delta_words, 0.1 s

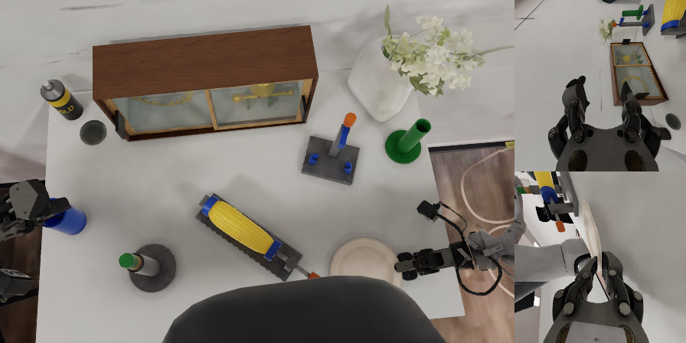R 307 948 64, -88 45 -16, 44 89 7, 7. L -328 675 152, 91 0 42, 0 100 0, 60. Camera 975, 0 96 28, 100 0 0

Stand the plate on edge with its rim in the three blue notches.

R right 1 up 32 away 2 tipaway 0 close 7 L right 0 open 1
